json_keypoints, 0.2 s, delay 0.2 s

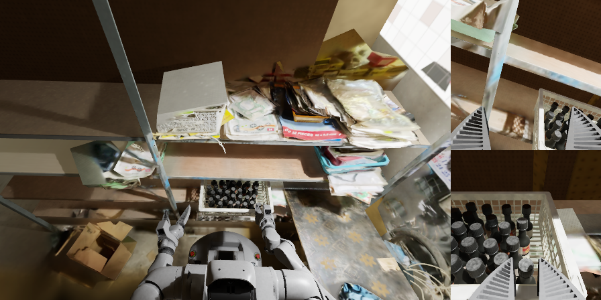R 470 -206 -165, 80 1 -60, 1 -100 0, 34. L 356 261 5, 93 0 -37, 12 -95 30, 118. Camera -80 31 1075, 62 -1 -79, 2 -100 3
{"right": {"points": [373.3, -207.0, -93.1, 469.3, -178.8, -164.7, 470.1, -232.9, -164.5]}, "left": {"points": [244.9, 261.1, 49.4, 364.5, 195.4, 25.5, 347.9, 326.3, -16.3]}}

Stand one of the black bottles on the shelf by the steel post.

{"right": {"points": [387.5, -206.9, -115.7, 484.0, -177.6, -186.4, 484.8, -233.5, -186.4]}, "left": {"points": [244.9, 261.1, 49.4, 364.5, 195.1, 25.6, 347.9, 326.6, -16.4]}}
